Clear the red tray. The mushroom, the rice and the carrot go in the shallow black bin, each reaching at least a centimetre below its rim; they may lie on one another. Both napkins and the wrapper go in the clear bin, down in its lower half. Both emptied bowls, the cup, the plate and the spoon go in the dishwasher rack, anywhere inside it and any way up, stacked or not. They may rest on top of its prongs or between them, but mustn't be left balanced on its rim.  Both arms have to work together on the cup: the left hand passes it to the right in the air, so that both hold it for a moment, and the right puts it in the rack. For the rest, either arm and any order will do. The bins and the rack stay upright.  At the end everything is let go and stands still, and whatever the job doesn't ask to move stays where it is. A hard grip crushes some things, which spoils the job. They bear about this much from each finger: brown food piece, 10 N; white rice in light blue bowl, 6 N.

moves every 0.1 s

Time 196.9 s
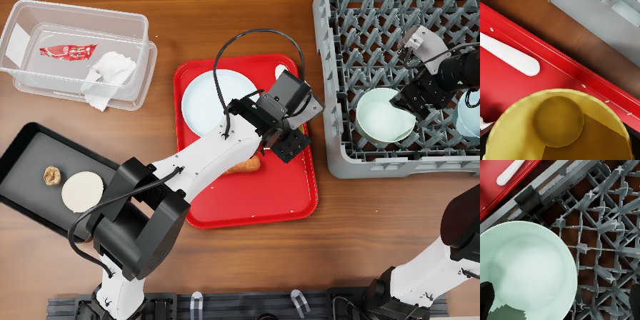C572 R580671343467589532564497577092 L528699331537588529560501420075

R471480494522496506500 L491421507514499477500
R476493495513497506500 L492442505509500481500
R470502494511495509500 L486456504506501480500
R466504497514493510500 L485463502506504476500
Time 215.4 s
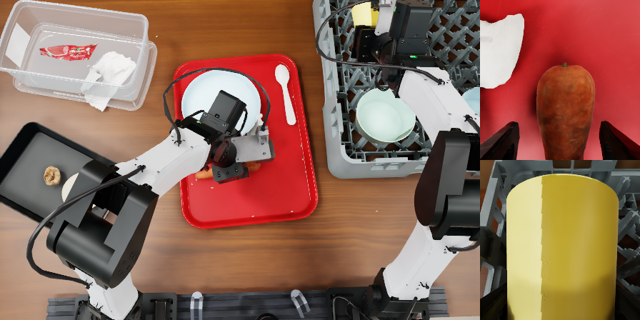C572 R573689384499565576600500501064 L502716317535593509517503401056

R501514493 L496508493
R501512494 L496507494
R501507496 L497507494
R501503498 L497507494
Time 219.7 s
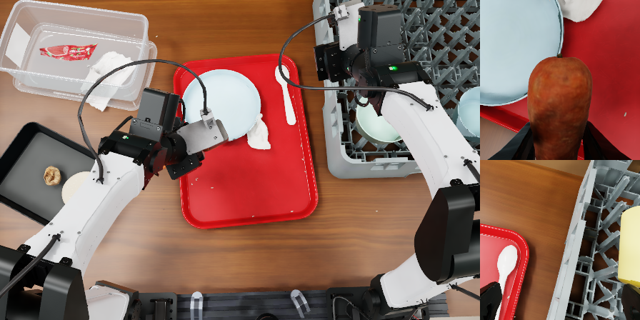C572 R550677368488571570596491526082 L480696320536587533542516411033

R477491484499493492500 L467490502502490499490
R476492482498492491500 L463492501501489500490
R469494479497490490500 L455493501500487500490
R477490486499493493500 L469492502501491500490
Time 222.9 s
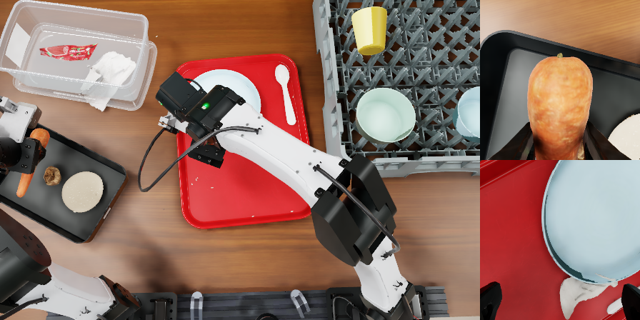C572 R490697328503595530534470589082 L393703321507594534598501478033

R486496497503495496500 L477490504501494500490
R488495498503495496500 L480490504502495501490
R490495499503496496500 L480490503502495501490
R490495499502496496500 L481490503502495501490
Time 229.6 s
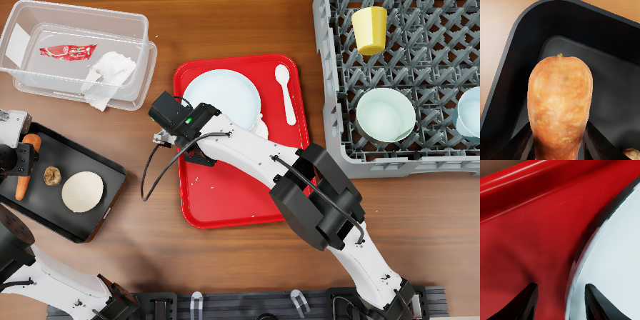C572 R484718331506595532523468592034 L384715322503594535599502487033

L504504500
L503502501
L503502501
L503502501
L503502501
L503501501
L502501500
L502501500
L502501500
L502501500
R499499500500500500473 L501501500500500499520
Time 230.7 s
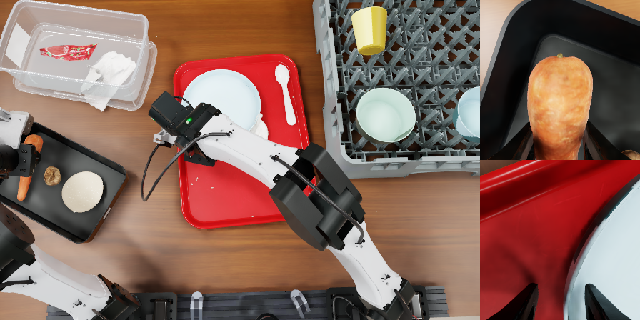C572 R484718332506594532523467592026 L385716322503594535599501487034

R500500500500500500473 L502501500500500499520
R500500500500500500489 L502501500500500499517
R499500499
hold
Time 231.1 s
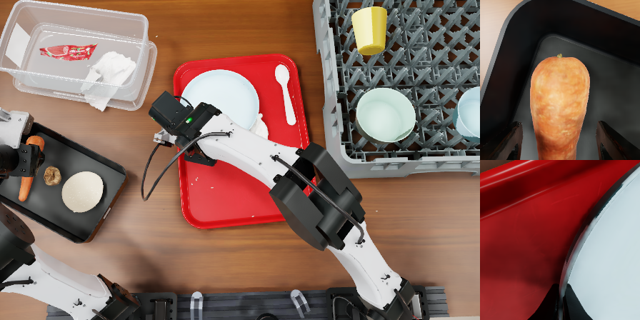C572 R485718332506594532524467591004 L385716322503594535599501487051

hold
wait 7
R497487501502500503496 L497482504504501504500
R495475503504500505500 L494464507508501507500
R492454505507500509500 L494446509511500511500
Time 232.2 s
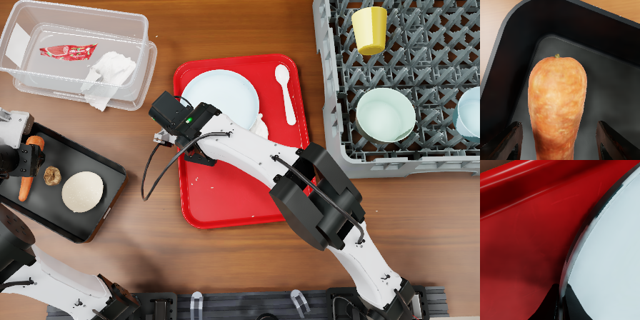C572 R485718332506594532524467591004 L385714322502593536599503487051

R490433507510500512497 L494431511515500514500
R489420508513500515497 L507440509512500511500
R490416507513500515497 L519458505508500507500
R493424505512500514497 L527474502504499505500
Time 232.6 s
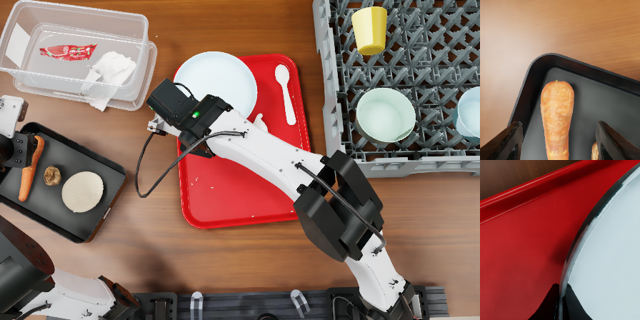C572 R482703334498592540527463589004 L388700325495589546598512486051

R496433502510500511497 L529481500503498504500
R498435501508500509497 L527481501503497504500
R498433500508500509497 L526482500502496504500
R508433506508501509497 L525484500502495504500
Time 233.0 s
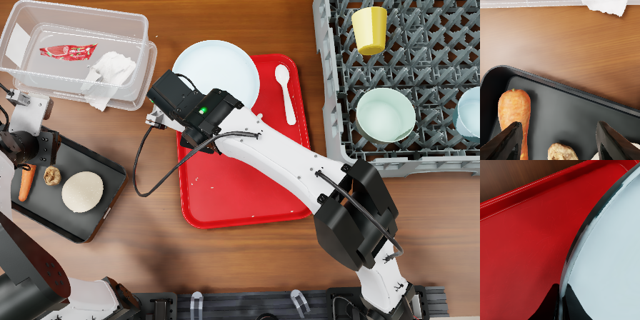C572 R483691333494590543529460587004 L402698326497589546598511484051

R520434510507501508497 L525486499502495504500
R531438513506501506497 L525486500502495503500
R523448512506501506497 L513486500502495504500
R524456511505499505497 L513487500502495504500
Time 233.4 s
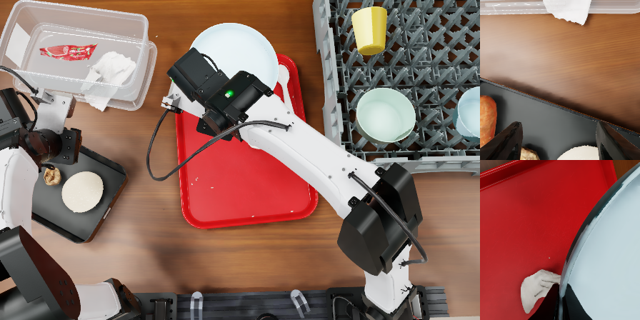C572 R492682337494590544531460586004 L412698326498589545598510484051

R528461508504499504497 L516489499502495504500
R536462508504498504497 L523489499502496503500
R532465506504499503497 L515487500503496503500
R533470504503498502497 L514487501503495503500
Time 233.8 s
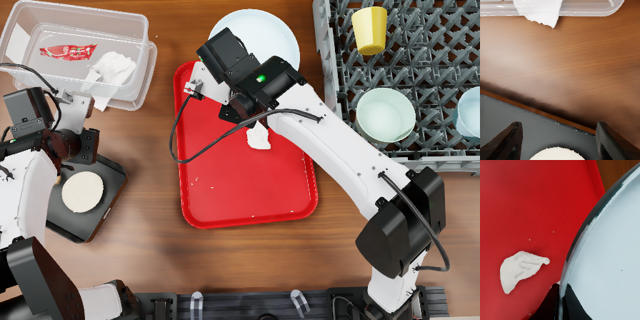C572 R501677340493589545533460585004 L421698326499590544598509484051

R534474503502498501497 L517489500502495503500
R541475503 L523490500502496503500
R533475503502499501497 L515489500502495503500
R533474502503498501497 L515489500502495503500
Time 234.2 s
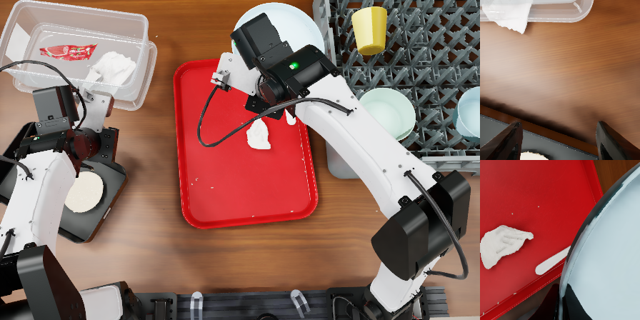C572 R514675343496590543532461586004 L431698327500590543598508484051

R534474502503498501497 L517489499502495503500
R541474504502498501497 L523490499502495502500
R533474502503498501497 L515490499502495502500
R531475502503497501497 L514490499502494502500
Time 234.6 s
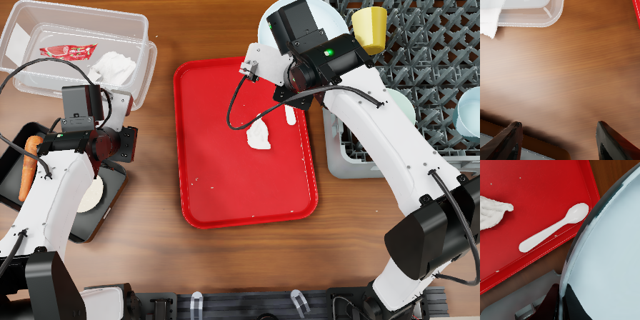C572 R527672346498591542533461586004 L440698327501591542598507484051

R532476501503497501497 L517491499502494502500
R538476502502497501497 L523491499502495502500
R531476501503498501497 L515491500502495502500
R531476502503497501497 L514491500502495502500
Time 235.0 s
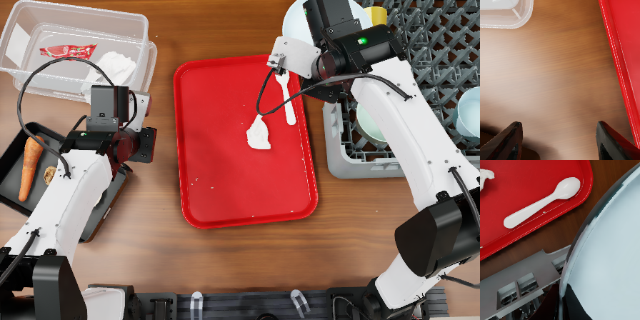C572 R538672348500592540533463587004 L449699326502591541598505483051

R531473503504497501497 L516491501502495502500
R538471505504498501497 L523491502502495502500
R529469505506498501497 L515491504502495502500
R527466508507497501497 L515491507502494502500
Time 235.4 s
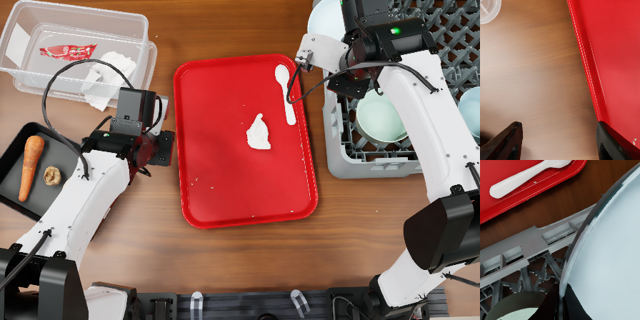C572 R551672349502593536532466588004 L458700324503592538599504484051

R529466509506496501497 L518489509503495502500
R536466511506497501497 L525488511503495502500
R528471510506498501497 L517487511504495502500
R526478510504497500497 L516487512504495501500
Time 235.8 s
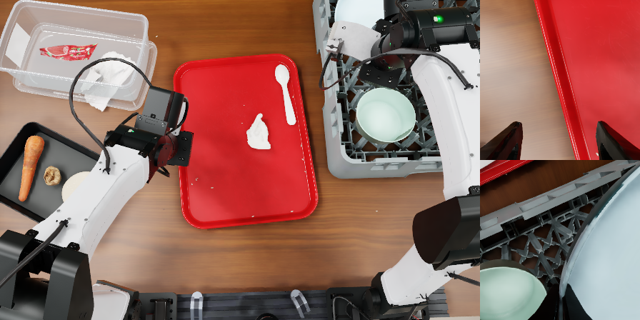C572 R563666352502593538532464587004 L467700324503593536599503484051

R528482510503497500497 L519487511504495501500
R536482512502497500497 L525488511504496501500
R529482510503498500497 L518488511504495501500
R528482511505497499497 L518488511504495501500
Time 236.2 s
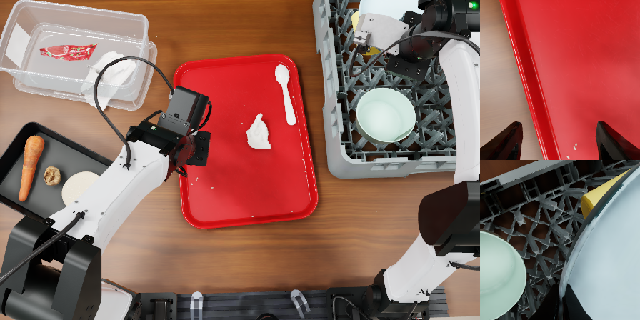C572 R574665354504593536532465588004 L476701324504594535599502484051

R529482511505497499497 L521487512504495501500
R536482511505497499497 L527488512504496501500
R529484510505498499497 L519488512504495501500
R528486509507497498497 L519488512504495501500
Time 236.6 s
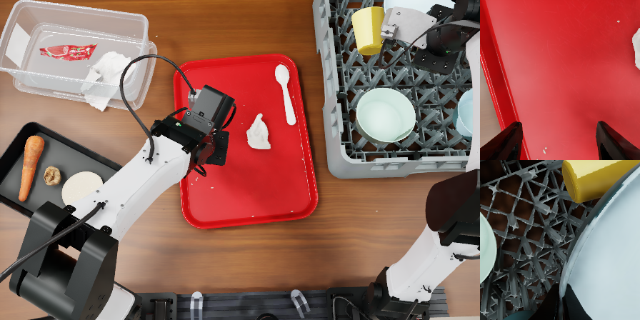C572 R586664357506593537532463587004 L485701324504594533599501485051

R529487510508497497497 L521488512505495501500
R537487513510498497497 L528488512505496500500
R529490509508498497497 L520488511504496500500
R525502509503498498497 L521488512504496500500
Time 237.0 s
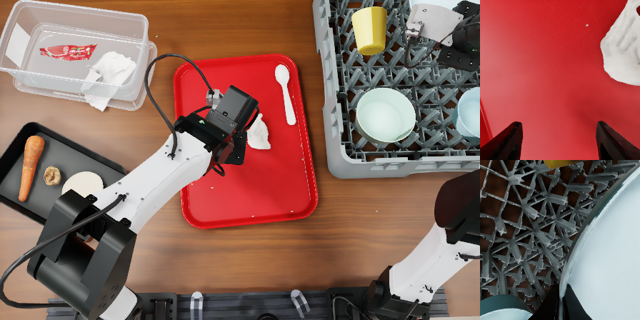C572 R598663360510590543531457585004 L493702324505595532599500485051

R523512509500497498497 L525488512504496500500
R526519510498498498497 L530489512504497500500
R521509509 L521489511505496500500
R510505507501499499497 L515488512505496500500
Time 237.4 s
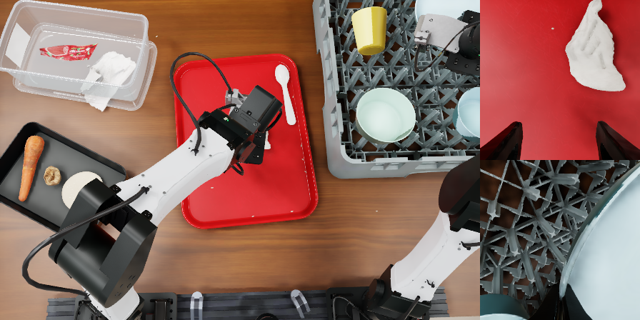C572 R605672360510593536530462588004 L502702324506595531599498486051

R503502507502499499497 L513488512505496501500
R501504506501499499497 L514488512505497501500
R500509504499499500497 L512489511505497501500
R500511503 L509488512505497501500
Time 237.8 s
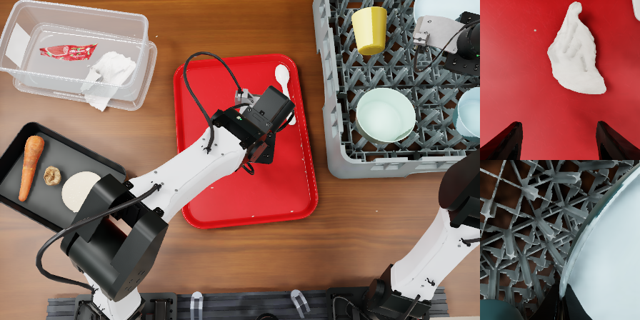C572 R606675362510593535529463588004 L507702324506595530599498486051

R500509502499500500498 L507488512505497501500
R499507501 L506488512505497501500
R499506501499500499497 L506488511505498501500
R499506501 L506488511505498501500
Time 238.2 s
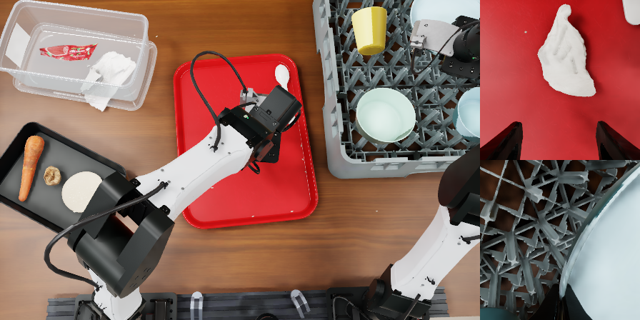C572 R606679362509594534530465589004 L510702324507595530599497487051

R499506502499500499497 L506488511505498501500
R499505502 L504489511505498501500
R499502502 L502489511505498501500
R499498501 L500489511505498502500
